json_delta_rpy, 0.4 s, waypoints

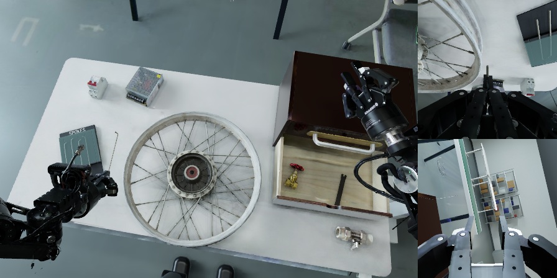R 603 -258 378, 90 44 -7, 17 -20 96, 31. L 306 309 161, 60 1 -80, -3 100 -1, 2. Camera 155 -5 950, 36 7 -93, 18 -98 0

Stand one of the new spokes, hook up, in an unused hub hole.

{"right": {"position": {"x": -92.4, "y": 104.4, "z": -23.5}, "rotation": {"roll": -16.1, "pitch": 4.7, "yaw": 15.5}, "grip": 0.34}, "left": {"position": {"x": 43.0, "y": -106.3, "z": 68.7}, "rotation": {"roll": -0.6, "pitch": -8.1, "yaw": -23.5}, "grip": 0.00}}
